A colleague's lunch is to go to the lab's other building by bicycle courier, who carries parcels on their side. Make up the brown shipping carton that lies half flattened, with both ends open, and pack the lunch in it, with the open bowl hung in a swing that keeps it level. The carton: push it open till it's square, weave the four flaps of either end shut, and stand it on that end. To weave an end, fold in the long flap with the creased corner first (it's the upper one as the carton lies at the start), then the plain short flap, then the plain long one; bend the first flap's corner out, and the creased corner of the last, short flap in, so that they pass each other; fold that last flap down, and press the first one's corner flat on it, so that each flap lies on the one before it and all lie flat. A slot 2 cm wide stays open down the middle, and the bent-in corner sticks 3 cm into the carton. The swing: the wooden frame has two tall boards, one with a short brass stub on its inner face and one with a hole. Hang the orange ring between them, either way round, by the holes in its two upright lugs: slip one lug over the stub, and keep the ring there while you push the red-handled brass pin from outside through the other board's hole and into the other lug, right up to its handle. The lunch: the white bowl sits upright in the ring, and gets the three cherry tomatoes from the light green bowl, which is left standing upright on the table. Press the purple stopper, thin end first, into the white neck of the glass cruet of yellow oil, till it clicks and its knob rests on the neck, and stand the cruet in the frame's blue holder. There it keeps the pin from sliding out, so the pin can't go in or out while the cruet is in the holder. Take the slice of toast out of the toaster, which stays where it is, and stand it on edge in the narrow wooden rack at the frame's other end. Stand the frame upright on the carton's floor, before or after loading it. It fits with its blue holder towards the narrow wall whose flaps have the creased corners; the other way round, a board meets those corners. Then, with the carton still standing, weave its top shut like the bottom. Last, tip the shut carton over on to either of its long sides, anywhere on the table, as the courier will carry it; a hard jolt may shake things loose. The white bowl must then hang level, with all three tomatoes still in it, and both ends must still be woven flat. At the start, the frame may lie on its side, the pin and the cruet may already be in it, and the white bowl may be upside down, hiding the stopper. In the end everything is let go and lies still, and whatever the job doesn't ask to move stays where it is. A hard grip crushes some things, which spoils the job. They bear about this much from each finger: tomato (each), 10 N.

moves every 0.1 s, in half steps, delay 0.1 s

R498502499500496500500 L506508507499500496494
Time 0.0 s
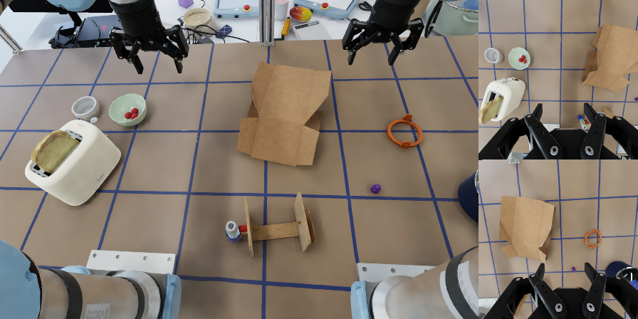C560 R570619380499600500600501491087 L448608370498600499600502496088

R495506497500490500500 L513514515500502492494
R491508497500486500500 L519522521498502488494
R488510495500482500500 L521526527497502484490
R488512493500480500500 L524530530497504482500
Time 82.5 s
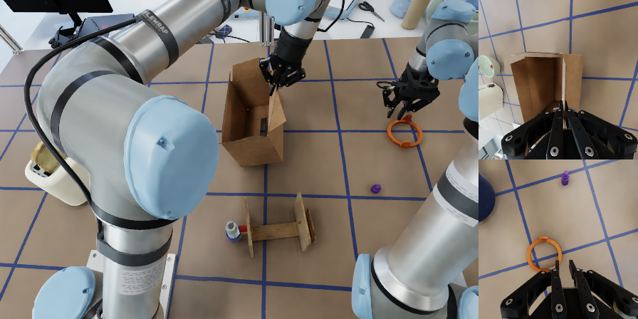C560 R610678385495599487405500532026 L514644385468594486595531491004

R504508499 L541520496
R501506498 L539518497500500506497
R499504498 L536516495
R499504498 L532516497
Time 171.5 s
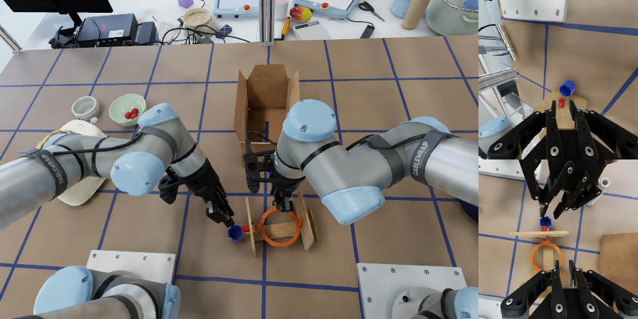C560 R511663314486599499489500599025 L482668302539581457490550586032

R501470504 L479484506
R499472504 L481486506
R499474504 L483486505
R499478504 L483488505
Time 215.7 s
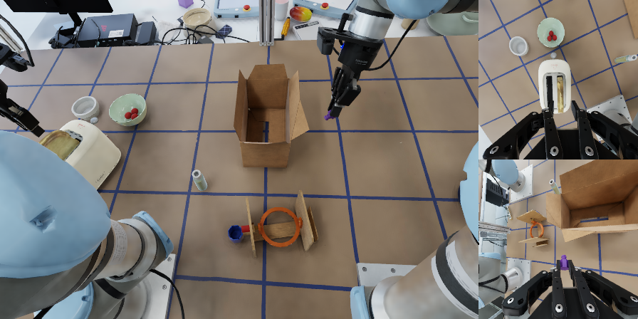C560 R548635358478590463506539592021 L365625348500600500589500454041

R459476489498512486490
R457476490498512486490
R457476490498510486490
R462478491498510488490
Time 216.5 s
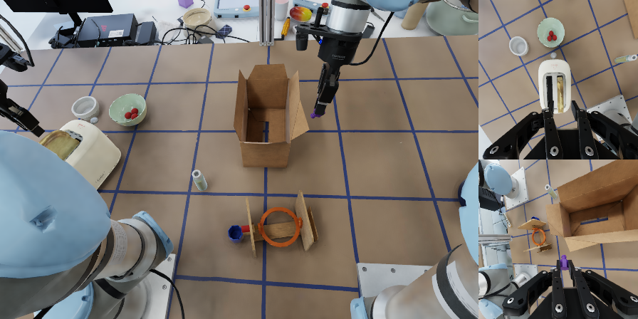C560 R538630356485592464518539590021 L365625348500600500589500454041

R453496491496510487490
R453496491498510486490
R453496489498512486490
R458498492498510486490
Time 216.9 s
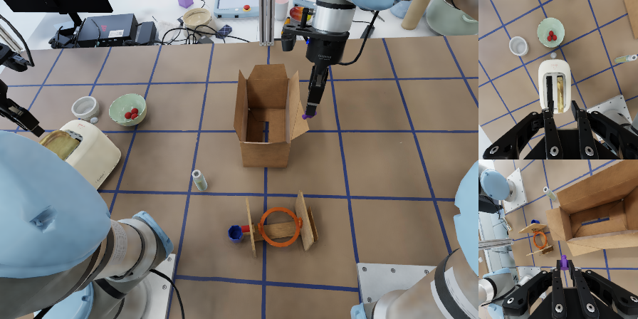C560 R532629355488592463524539589021 L365625348500600500589500454041

R457498490496510487490
R457500490496510487490
R455502490496510487490
R455502490496510487490
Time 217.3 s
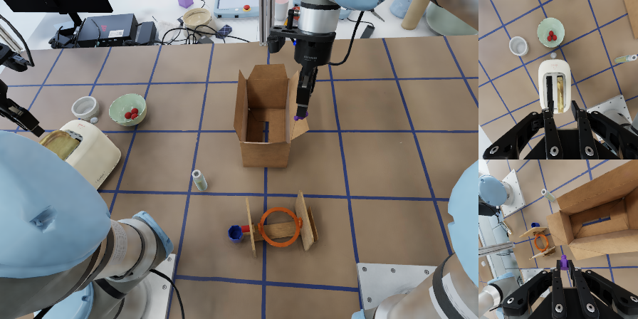C560 R527629354492592463530538587021 L365625348500600500589500454041

R453504491498510488490
R453504489498510488490
R453504489498510486490
R455504490496510487490
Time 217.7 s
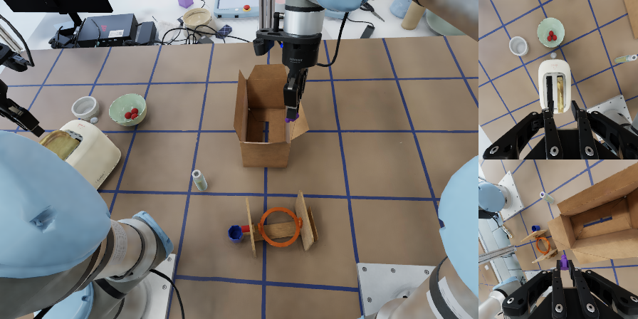C560 R521629352495592462536537586021 L365625348500600500589500454041

R455504490496510487490
R455504490496510487490
R453504491496510487490
R453504489498510486490
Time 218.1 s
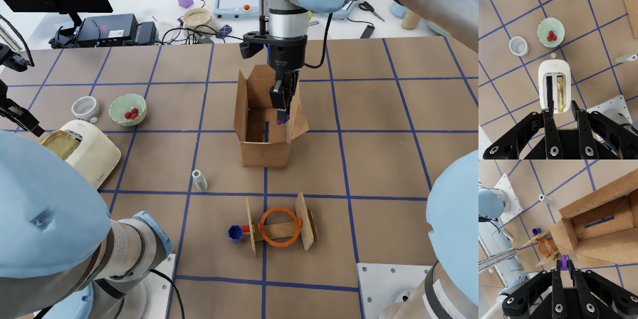C560 R516629351498592461541536584021 L365625348500600500589500454041

R453504489498512486490
R453502489498512486490
R453502489498512486490
R455502490497510489490
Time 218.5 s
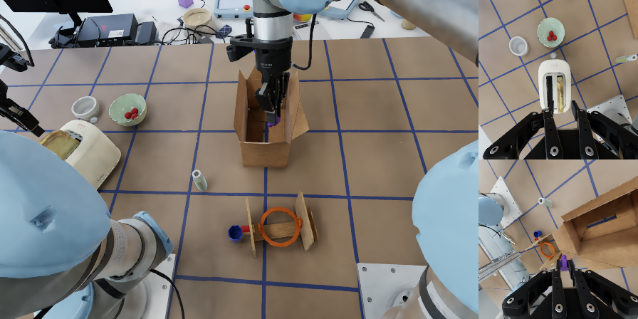C560 R510629350502592460547534581021 L365625348500600500589500454041

R455504490497510489490
R455504490497510489490
R453504491496510487490
R453504489498510486490
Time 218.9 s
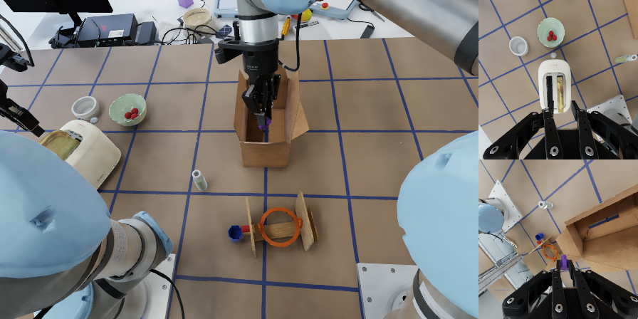C560 R504628348504591459552533579021 L365625348500600500589500454041

R453504489498510486490
R453504489498510486490
R453504489498510486490
R453504491496510487490
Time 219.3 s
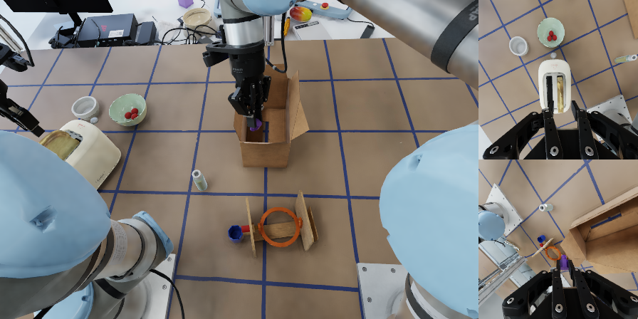C560 R499628347508591458557530576021 L365625348500600500589500454041

R453504491496510487490
R453504491496510487490
R453506491496510487490
R453506489498510486490
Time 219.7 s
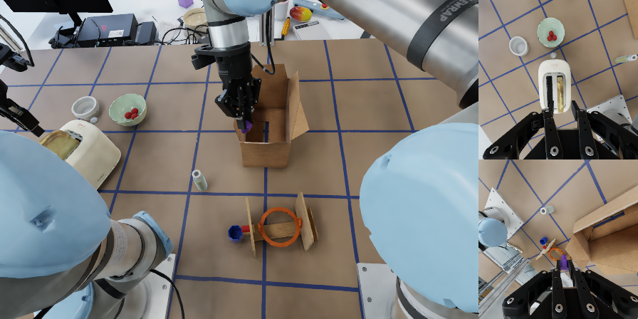C560 R493628346511589457562528573021 L365625348500600500589500454041

R453506489498510486490
R453506489498512486490
R453506489498512486490
R457506490497510489490
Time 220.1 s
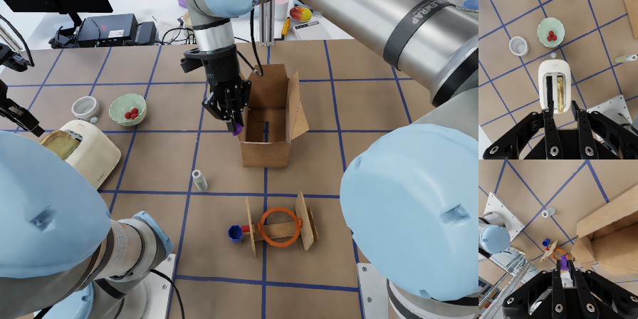C560 R487629345514588455567525570021 L365625348500600500589500454041

R460512491496510487490
R462520491496510487490
R462526492495512485490
R462532492497512484490
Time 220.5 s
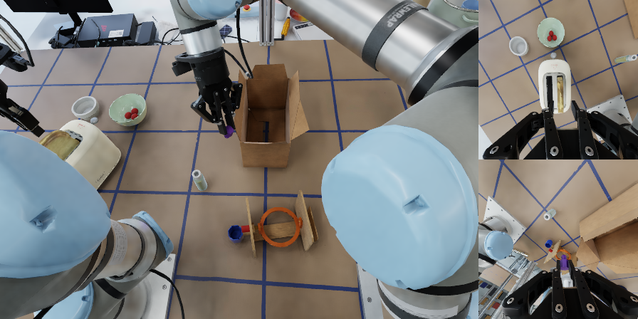C560 R483630343516587454571522567021 L365625348500600500589500454041

R462534492497512484490
R462534492497512484490
R467532493498512486490
R473534493496512487490
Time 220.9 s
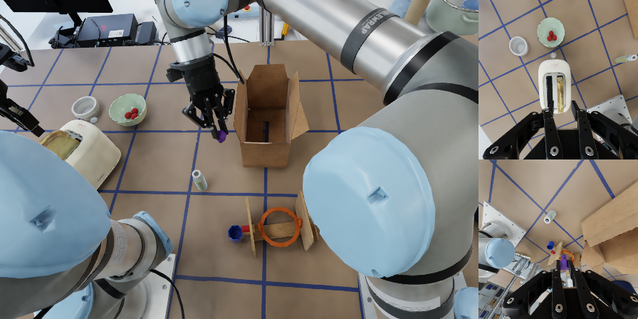C560 R478633343519585452576518563021 L365625348500600500589500454041

R477538494496510487490
R479544494496510487490
R480548496496510487490
R480550496498510486490
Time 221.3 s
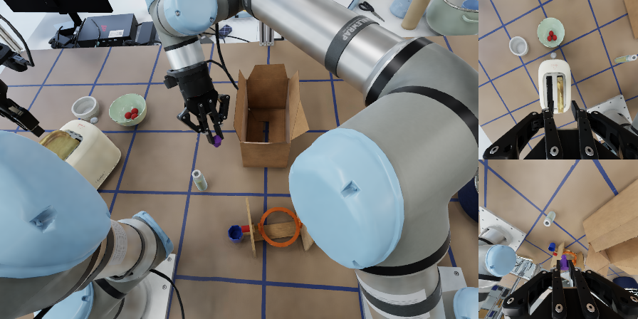C560 R475637342522584450579515559021 L365625348500600500589500454041

R482550495498510486490
R482550495498510486490
R482548497498510486490
R482546497496510487490
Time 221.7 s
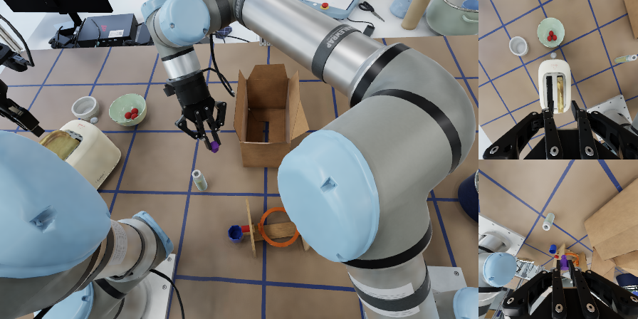C560 R473643341524582448583511555021 L365625348500600500589500454041

R480546496496510487490
R480546496497510489490
R477548494497510489490
R477548494498510488490
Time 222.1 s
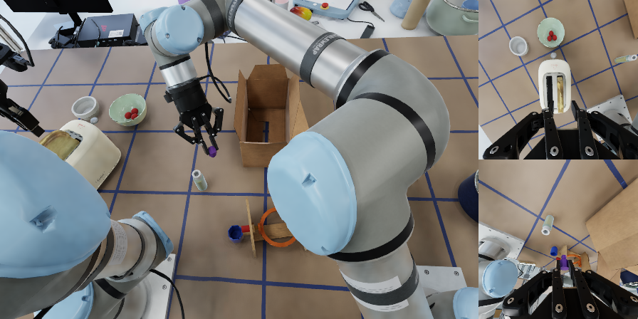C560 R471648341526580446585507552021 L365625348500600500589500454041

R477548494498510488490
R477548494498510488490
R480546496497508489490
R477540494497506490490
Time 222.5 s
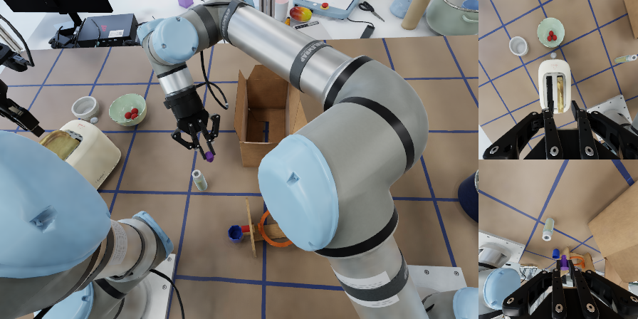C560 R468653340528579445588503548021 L365625348500600500589500454041

R475534493498504492490
R473528493
R473524493
R475520493
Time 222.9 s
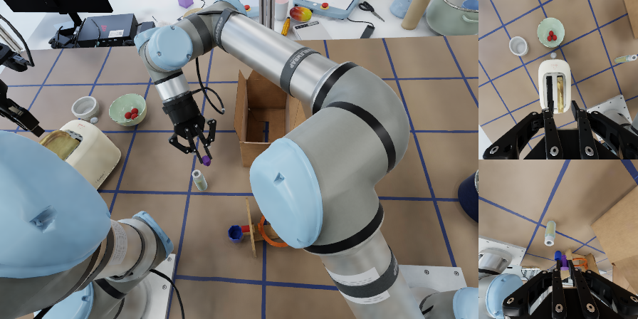C560 R465656339529577444588501547021 L365625348500600500589500454041

R477518494
R479516494
R480516496
R482514497
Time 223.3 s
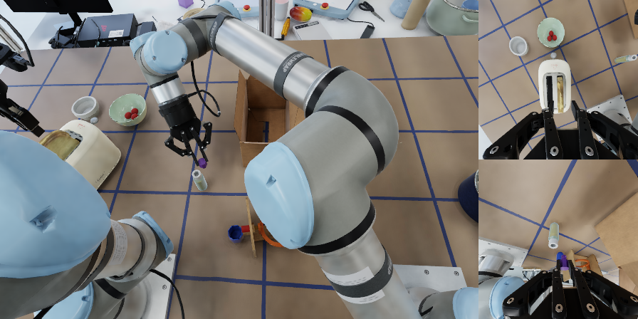C560 R462658339529577444588501547021 L365625348500600500589500454041

R484514496499502498490
R486514496
R487512498
R489512497
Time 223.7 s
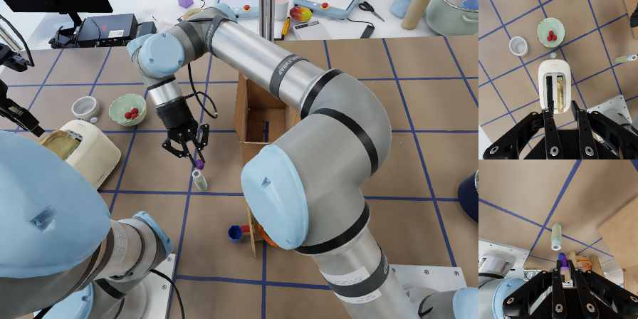C560 R460659338529577443589500546021 L365625348500600500589500454041

R489510497
R491510497
R491510498
R493510498
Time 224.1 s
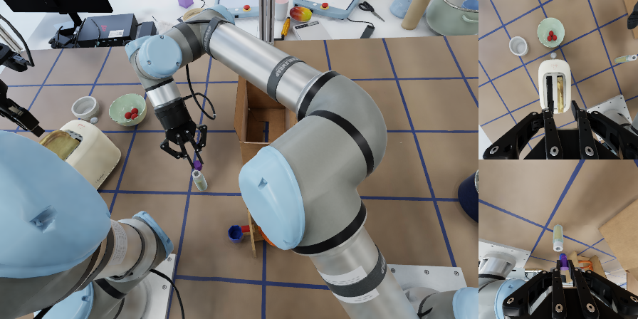C560 R459660338529577443589500546021 L365625348500600500589500454041

R493510498
R493510498
R493510498
R493510498
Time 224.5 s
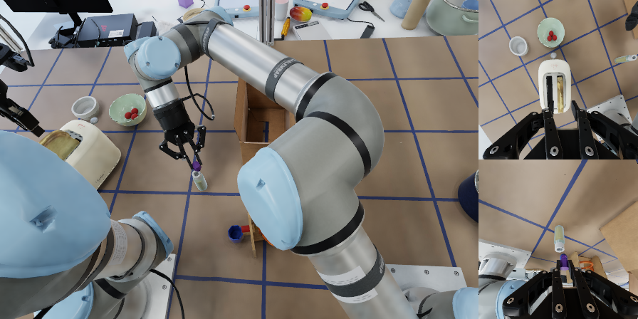C560 R458660338529577443589500546021 L365625348500600500589500454041

R493508498
R493508498
R493508498
R493508498
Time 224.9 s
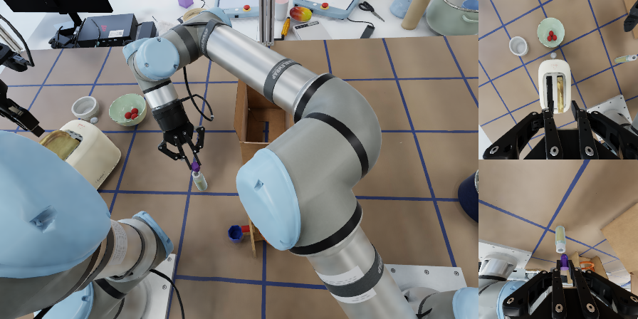C560 R457661338529577443589500546021 L365625348500600500589500454041

R496508499
R498508499
R500506500
R500506500
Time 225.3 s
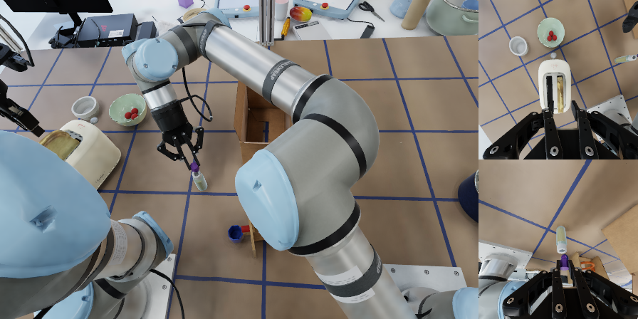C560 R457661337529577443589500546021 L365625348500600500589500454041

R500506500
R500504500
hold
hold
hold
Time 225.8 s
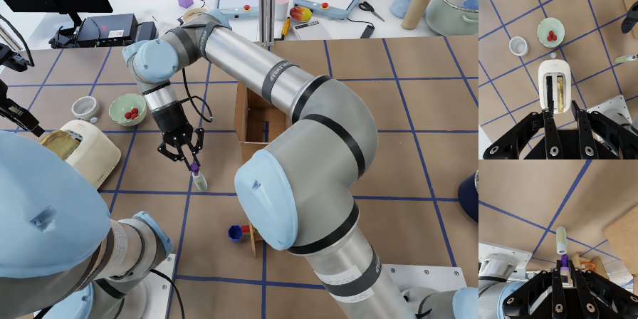C560 R457662337529577443589500546021 L365625348500600500589500454041

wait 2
R497504503
R493510504
R489514505
R489514505
R494512502
R497510497
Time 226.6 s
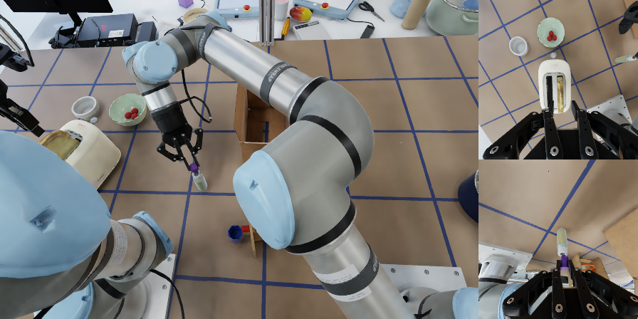C560 R455663338529577443589500546021 L365625348500600500589500454041

R502508493
R503508491
R505506490
R505502490
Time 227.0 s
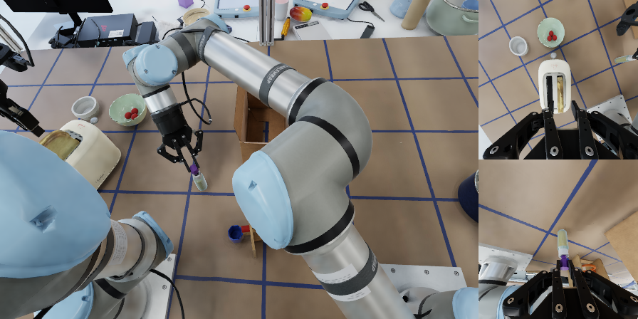C560 R456665337529577443589500546021 L365625348500600500589500454041

R505502490
R505502490
R504500493
R503500495
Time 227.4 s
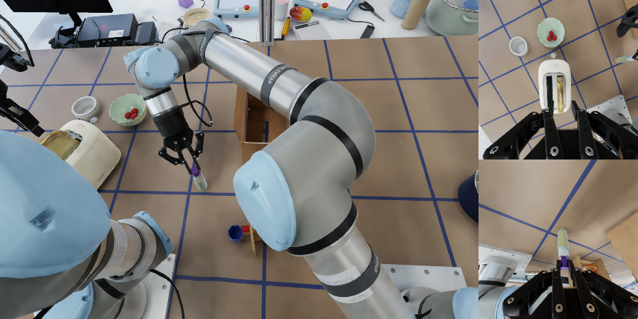C560 R456666336529577443589500546021 L365625348500600500589500454041

R503500497
R502502499
R500502500
hold
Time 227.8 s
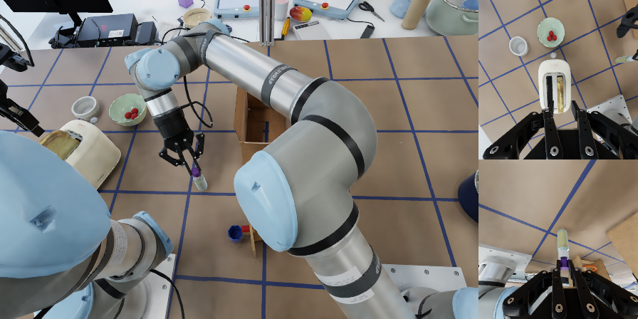C560 R456666336529577443589500546021 L365625348500600500589500454041

R499502502
R499504502
R499504502
R499506502
R499508502
R499510502
R501508502
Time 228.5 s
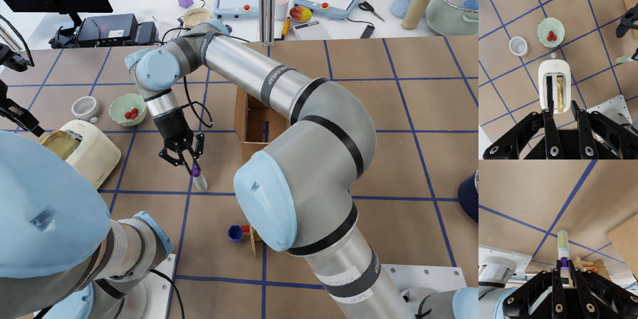C560 R456667336529577443589500546021 L365625348500600500589500454041

R501508502
R501508502
R501508502
R502506499
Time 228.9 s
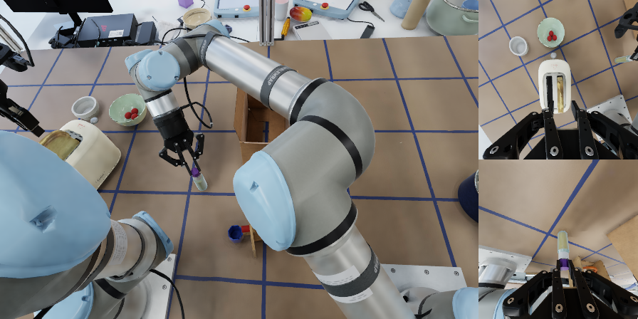C560 R456667337529577443589500546021 L365625348500600500589500454041

R502504499
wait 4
R502494499
R502488499
R502476499
R502464499
R501454502
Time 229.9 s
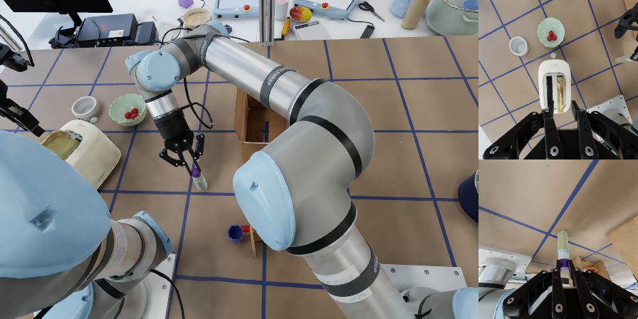C560 R456667336529577443589500546021 L365625348500600500589500454041

R501458502
R501454502
R501452502
R501450502
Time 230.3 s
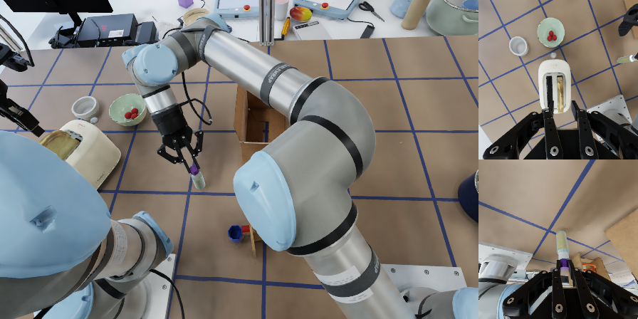C560 R456662337529577443589500546021 L365625348500600500589500454041

R501456502
R500466500
R500476500
R500484500
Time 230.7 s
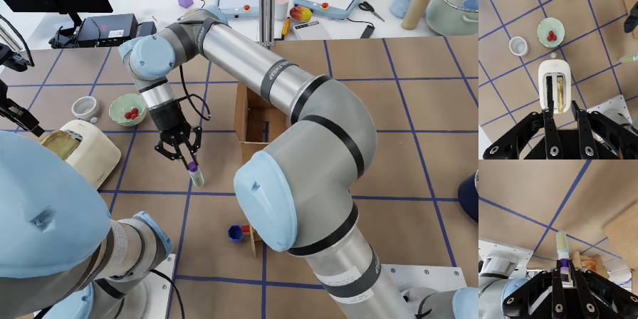C560 R456658337529577443589500546021 L365625348500600500589500454041

R500488500
R500490500
R500492500
R500494500
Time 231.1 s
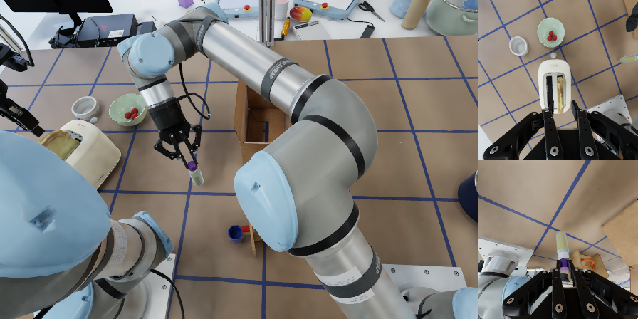C560 R456657337529577443589500546021 L365625348500600500589500454041

hold
hold
hold
hold
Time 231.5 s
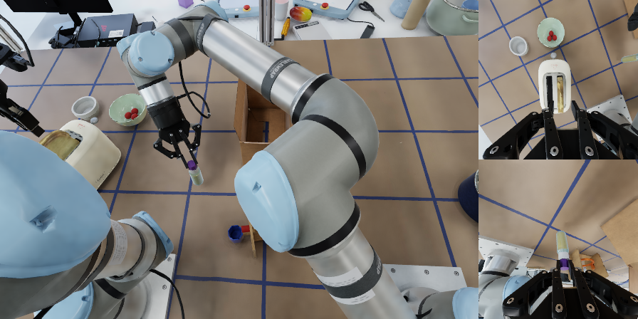C560 R456656337529577443589500546021 L365625348500600500589500454041

hold
R505500490
R513498480499498498490
R518494470499496498490
R521492465499494498490
R523490460500494500490
R523490460500492500490
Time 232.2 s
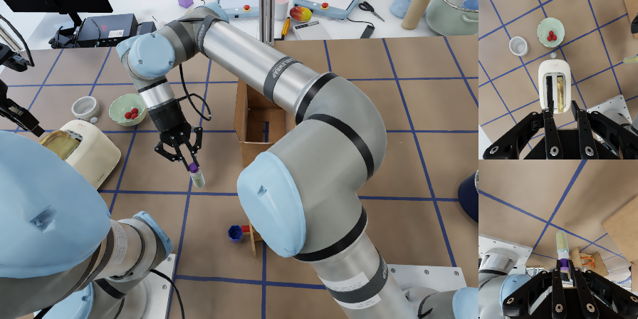C560 R458656333531577444588500547021 L365625348500600500589500454041

R525490457500492500490
R523490460500492500490
R523490460500492500490
R523490460498494501490
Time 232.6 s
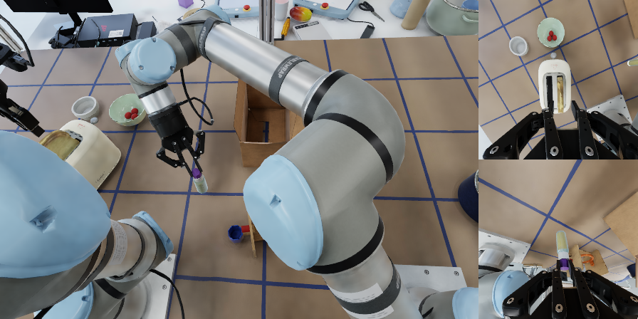C560 R461654328532577445587500550021 L365625348500600500589500454041

R523490458498494501490
R525490457498494501490
R525490457500492500490
R525490457500492500490
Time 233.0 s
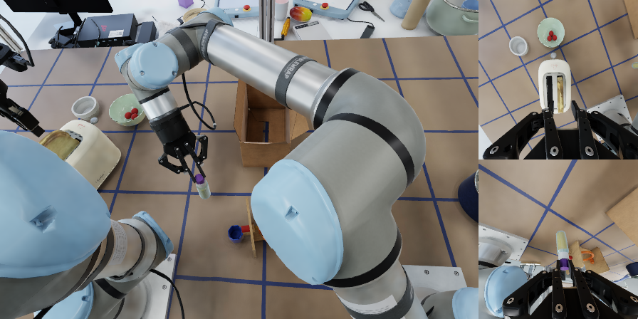C560 R464653323534577445585500552021 L365625348500600500589500454041

R525490457500492500490
R523490458500492500490
R523490458500492500490
R523490458500492500490
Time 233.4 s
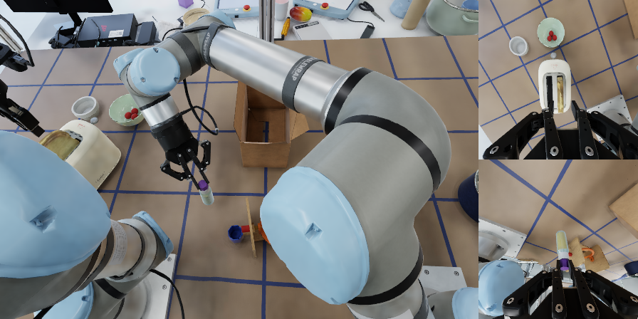C560 R466651318535577446583500555021 L365625348500600500589500454041

R525490457500494500490
R525490457500494500490
R525490457500494500490
R525490457500492500490
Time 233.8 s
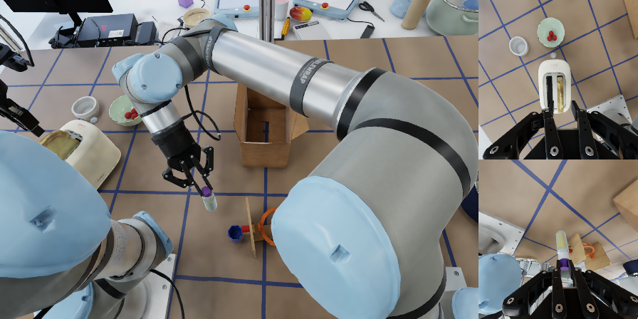C560 R469650313537577447582500557021 L365625348500600500589500454041

R525490457500492500490
R523490460500492500490
R526492461500494500490
R526496463
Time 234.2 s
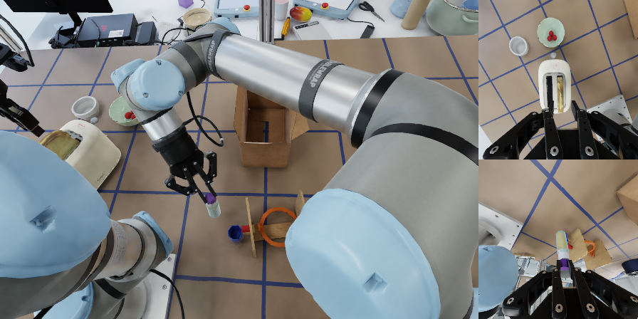C560 R472649308538577449580500560021 L365625348500600500589500454041

R527498465500496500490
R526500467
R522502470500496500490
R521502473
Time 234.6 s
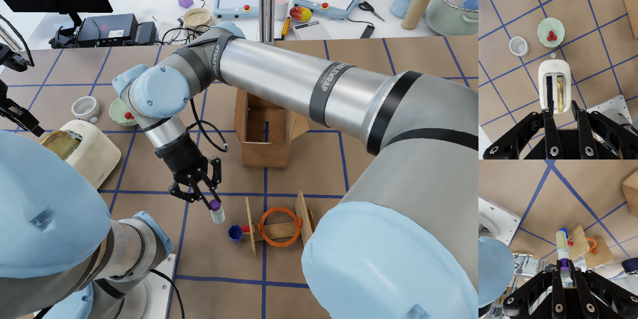C560 R475648304539577449579500561021 L365625348500600500589500454041

R520502475
R518502476498496501490
R515502481
R514504483
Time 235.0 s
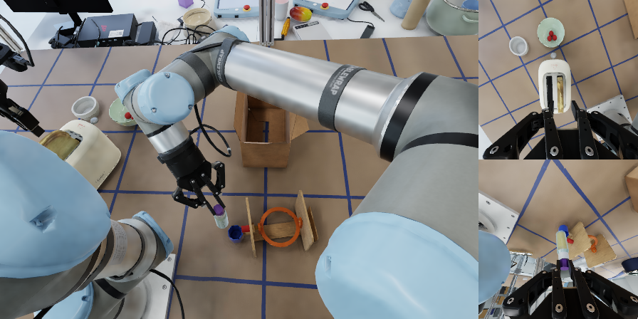C560 R477648301540577450578500562021 L365625348500600500589500454041

R512504486
R513506488
R512506490
R512506490
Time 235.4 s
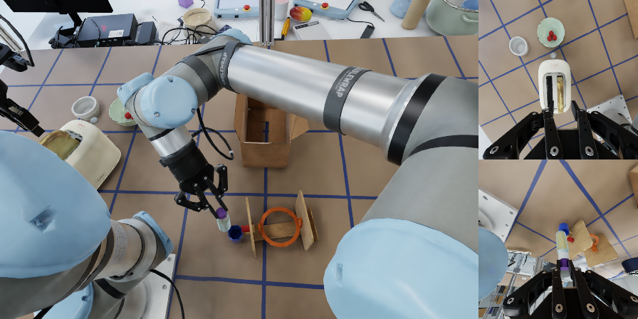C560 R479649299540577450578500563021 L365625348500600500589500454041

R510506493
R510506493
R508506493
R508506493
